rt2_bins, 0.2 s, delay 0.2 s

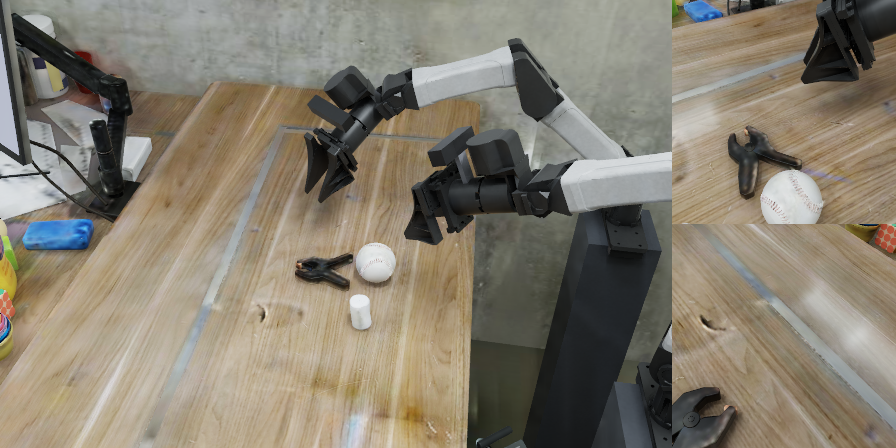R 608 -111 109, 55 66 -52, 80 -60 8, 35. L 398 46 175, 78 -43 -46, -48 -88 0, 73. Camera 388 1026 903, 13 -79 -60, -99 -16 0

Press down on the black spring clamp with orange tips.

1 128 128 128 128 128 128 137 128 128 128 128 128 128 1
